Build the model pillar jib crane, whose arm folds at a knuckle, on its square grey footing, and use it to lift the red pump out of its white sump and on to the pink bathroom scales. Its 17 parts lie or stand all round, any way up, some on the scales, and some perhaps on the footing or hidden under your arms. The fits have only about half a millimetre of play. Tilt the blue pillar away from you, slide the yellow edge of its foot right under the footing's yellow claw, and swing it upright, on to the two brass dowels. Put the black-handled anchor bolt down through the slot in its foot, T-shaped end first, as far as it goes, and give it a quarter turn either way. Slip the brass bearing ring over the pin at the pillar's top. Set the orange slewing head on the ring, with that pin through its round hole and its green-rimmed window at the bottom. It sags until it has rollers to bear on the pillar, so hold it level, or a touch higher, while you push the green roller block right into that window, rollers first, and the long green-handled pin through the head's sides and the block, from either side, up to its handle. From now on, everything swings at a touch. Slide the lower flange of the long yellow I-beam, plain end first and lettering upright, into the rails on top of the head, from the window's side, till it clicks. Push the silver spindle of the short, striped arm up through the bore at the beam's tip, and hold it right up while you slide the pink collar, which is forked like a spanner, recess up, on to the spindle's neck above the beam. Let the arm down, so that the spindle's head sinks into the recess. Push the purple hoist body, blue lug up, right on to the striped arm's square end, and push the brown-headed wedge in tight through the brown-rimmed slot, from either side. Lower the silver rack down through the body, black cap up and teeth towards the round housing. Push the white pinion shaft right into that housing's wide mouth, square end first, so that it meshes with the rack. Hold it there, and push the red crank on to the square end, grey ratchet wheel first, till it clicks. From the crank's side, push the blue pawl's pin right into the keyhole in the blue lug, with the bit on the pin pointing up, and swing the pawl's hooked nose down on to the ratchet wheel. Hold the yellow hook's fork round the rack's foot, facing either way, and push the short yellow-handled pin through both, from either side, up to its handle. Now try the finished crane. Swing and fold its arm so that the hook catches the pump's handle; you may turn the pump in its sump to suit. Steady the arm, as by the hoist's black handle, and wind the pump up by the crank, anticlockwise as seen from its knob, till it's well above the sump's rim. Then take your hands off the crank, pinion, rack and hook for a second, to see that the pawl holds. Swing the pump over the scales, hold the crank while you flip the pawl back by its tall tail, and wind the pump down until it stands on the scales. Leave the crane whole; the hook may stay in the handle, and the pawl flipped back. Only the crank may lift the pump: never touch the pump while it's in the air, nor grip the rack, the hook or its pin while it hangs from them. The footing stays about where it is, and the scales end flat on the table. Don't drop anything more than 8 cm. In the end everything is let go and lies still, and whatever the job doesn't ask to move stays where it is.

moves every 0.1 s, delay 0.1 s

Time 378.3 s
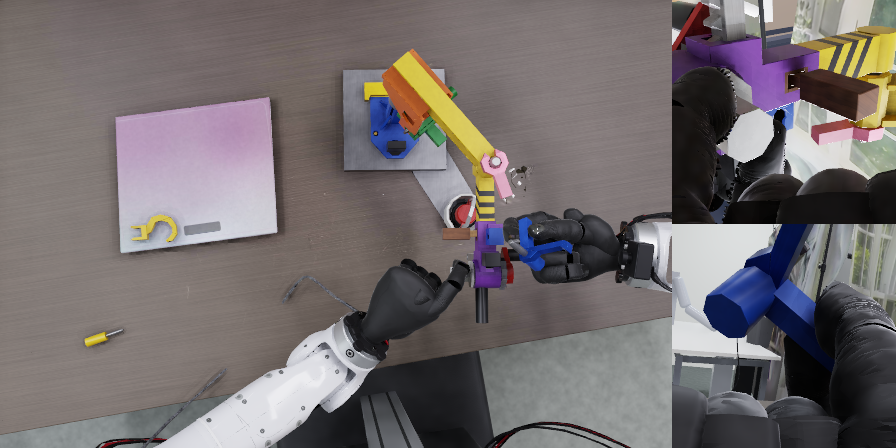C586 R555704262432446550573441535007e648666197 L542737248593523528498427568017e437721175

R510511507514498487496
R509512507514498487496
R509511507514498487496
R510511506514498486496
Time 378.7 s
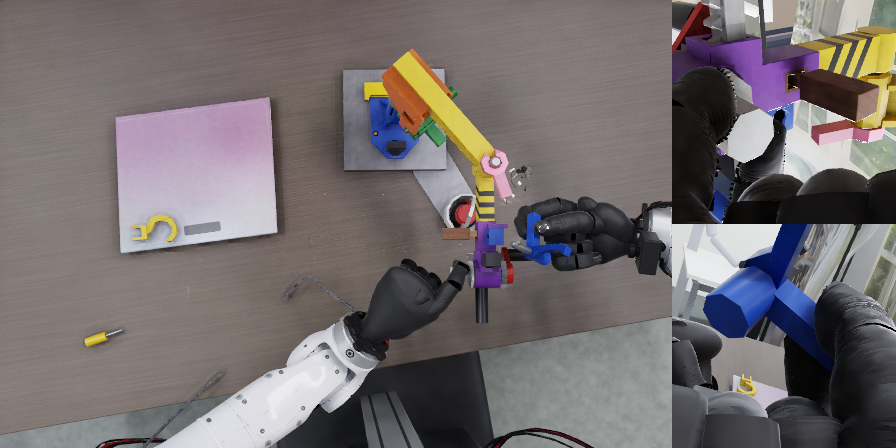C586 R559710263420452537558422524007e649666196 L542738248593523528498427568017e437721175

R510511506515498487496
R509511506515498487496
R509512506514498487496
R509510506514498487496
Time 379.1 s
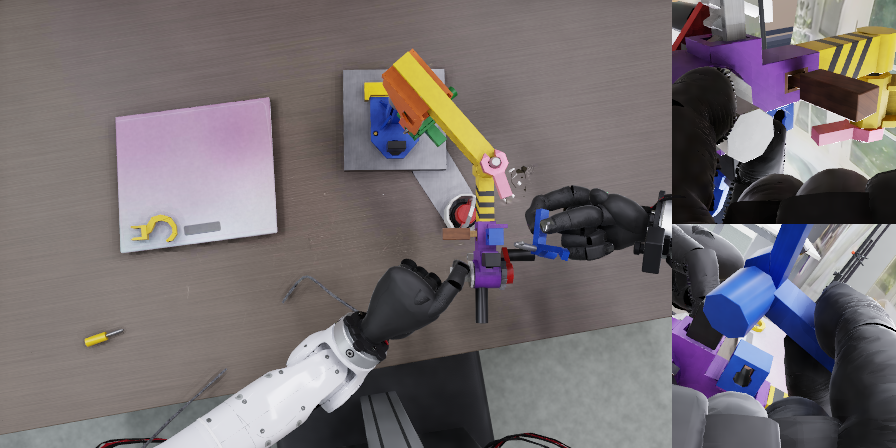C586 R563716265410463525540409508007e649665195 L542738248593523528498427568017e437721175

R509510505515498487496
R508510505515498487496
R508511505514498487496
R508510505514497488496
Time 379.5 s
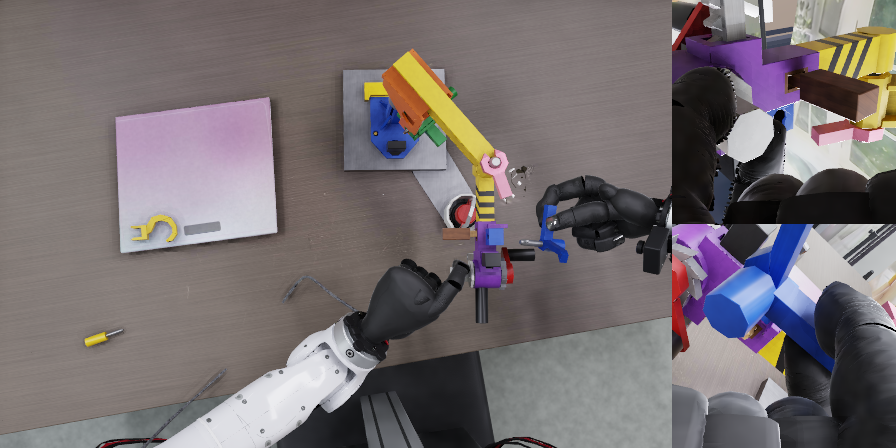C586 R567721267404478516521403489007e650665193 L542738248593523528498427568017e437721175

R508510505514497488496
R504505503508499493496
R498504502507499494496
R496507503509499492496
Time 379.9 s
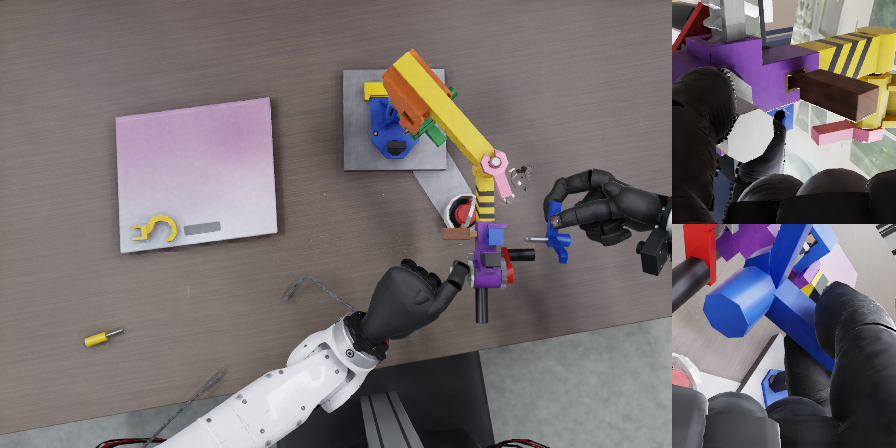C586 R569725268401490510507403475007e650665191 L542738248593523528498427568017e437721175

R496504502507499494496
R494501501503499498496
R493499501
R491499500
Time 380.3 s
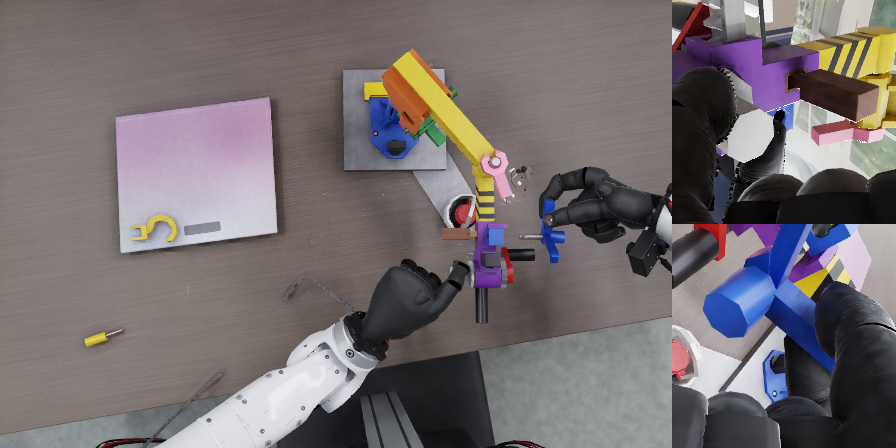C586 R568727269400496508501405468007e650665192 L542738248593523528498427568017e437721175

R492500500
R492500500
R495500500
R497500500
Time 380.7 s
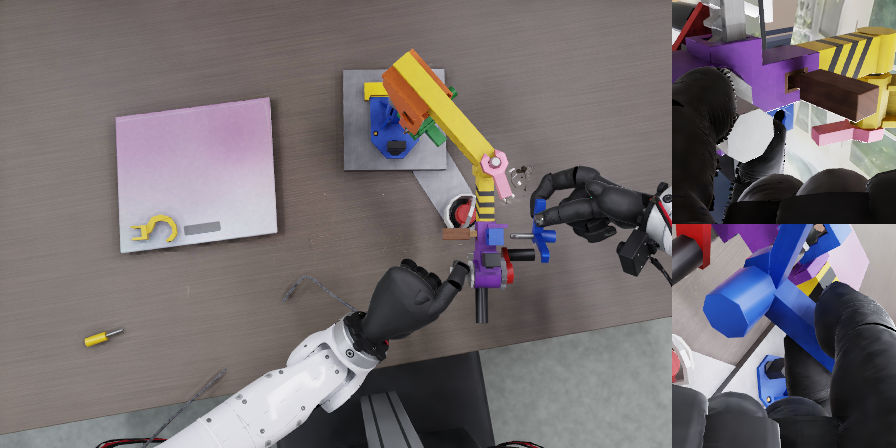C586 R565727269400496508501405468007e650665193 L542738248593523528498427568017e437721175

hold
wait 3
R498500500501500499496
R496499500501499498496
R495499499
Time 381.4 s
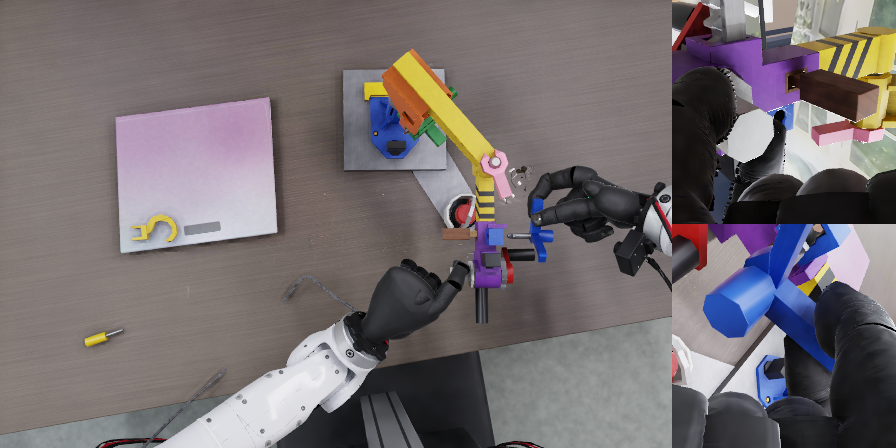C586 R564727269400497508500405467007e650664193 L542738248593523528498427568017e437721175

R495499501
R495500501
R495499500
R495500499
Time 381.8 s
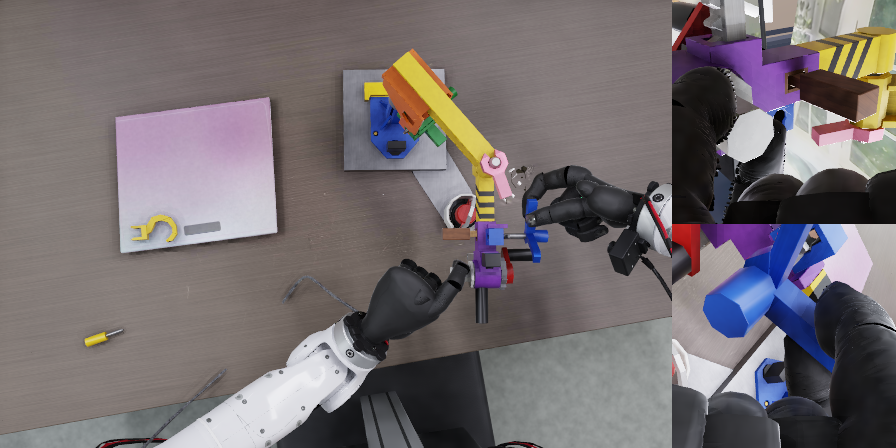C586 R562727269400498507500406467007e649664195 L542738248593523528498427568017e437721175

R495500500
R495500500
R495500500
R497500500
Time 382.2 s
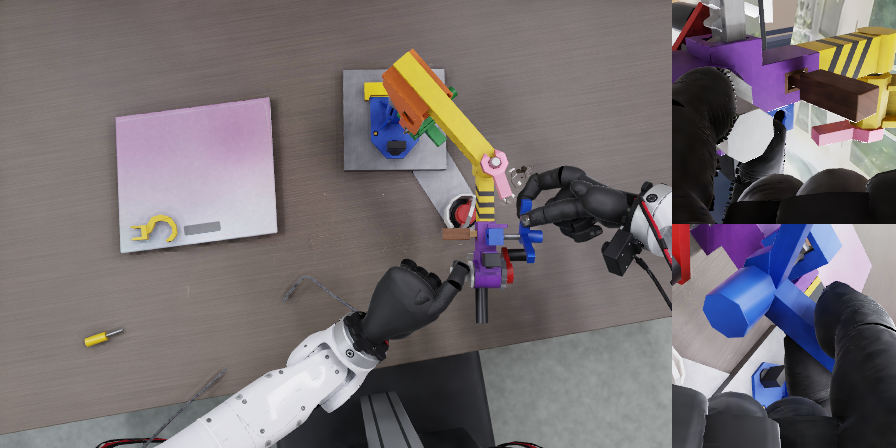C586 R560727269400498507500406467007e649664196 L542738248593523528498427568017e437721175

hold
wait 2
R497500500
R494500500
R493501500
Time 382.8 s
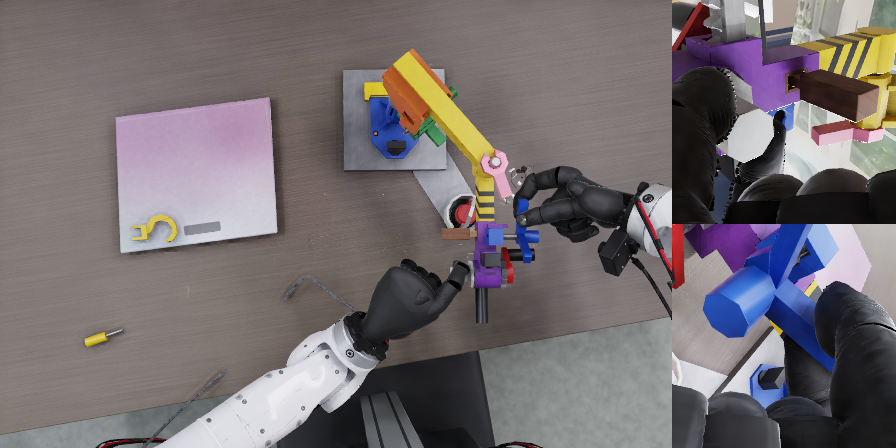C586 R559727269400498507500406467007e649664196 L542738248593523528498427568017e437721175

R493501500
R493500500
R493500500
R494501500
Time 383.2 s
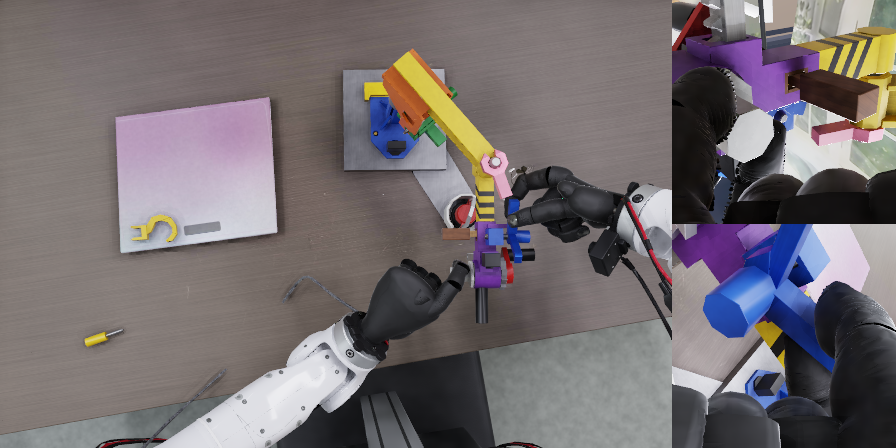C586 R556727269400498507500406467007e648664198 L542738248593523528498427568017e437721175

R494501500
R497500501
R499500500
hold
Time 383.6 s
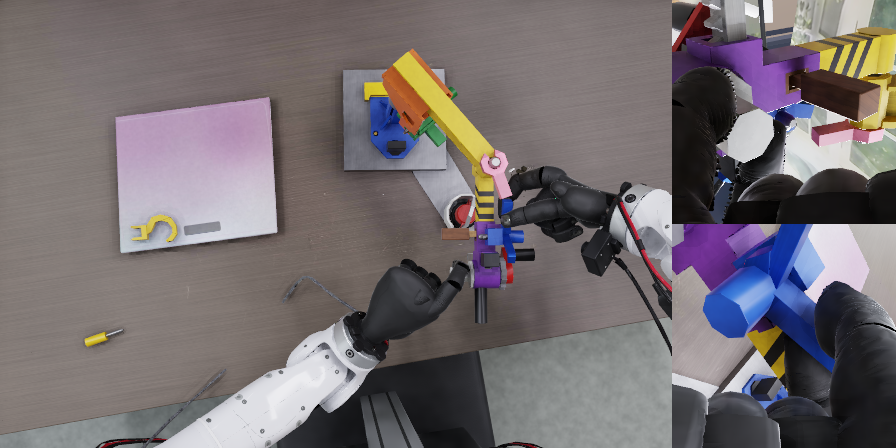C586 R554727269400498507500406467007e648664199 L542738248593523528498427568017e437721175

hold
R500498499507500499496
R500496498515500499496
R500495497519500500496
R500495497519500501497
R500495496518499500497
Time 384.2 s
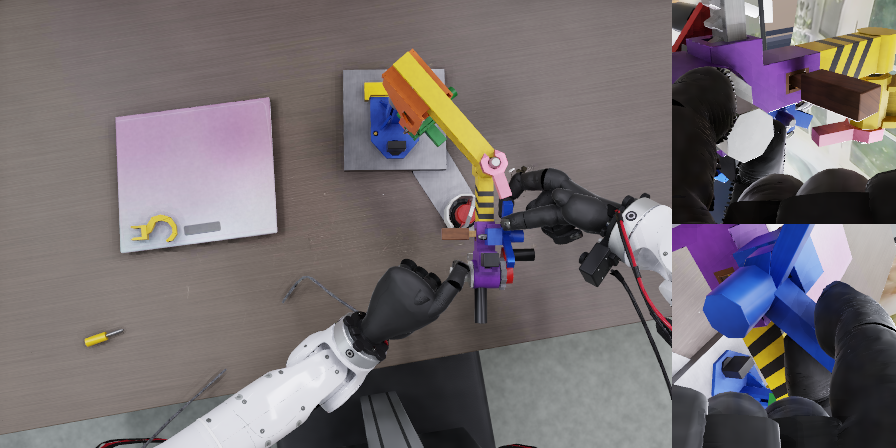C586 R554726268400497506499415447007e649665194 L542738248593523528498427568017e437721175

R500496496518499500497
R500496495518500501497
R501496495518500501497
R501497494518500500497
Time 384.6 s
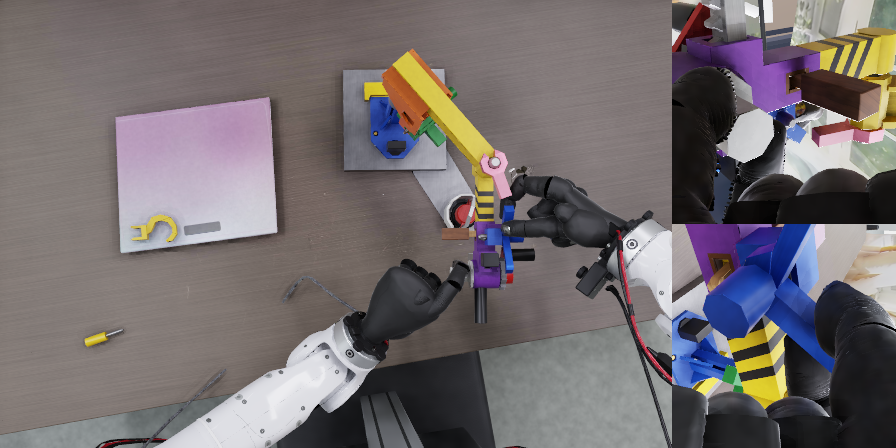C586 R554724267400496504500433426007e651666189 L542738248593523528498427568017e437721175

R500498494518500500497
R500498494518500500497
R500498494518500500497
R501499494518499500497
